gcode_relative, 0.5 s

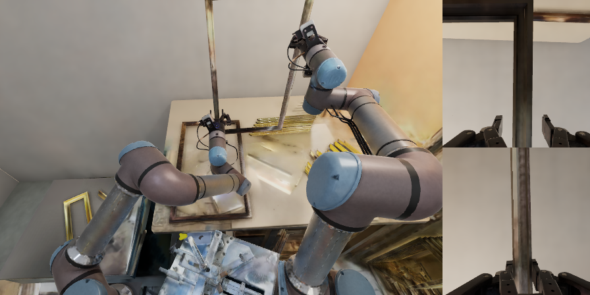R 786 -355 619, 100 0 1, 0 100 0, 27. L 777 -8 260, 100 0 0, 0 100 -2, 56. Camera -64 -16 940, 66 -1 -75, -3 -100 -2

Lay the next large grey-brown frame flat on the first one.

T1 G91 G1 X0.0 Y0.0 Z0.0 A0.0 B0.0 C0.0 S0.4
T2 G91 G1 X1.8 Y0.0 Z-0.1 A0.0 B0.0 C0.0 S16.0
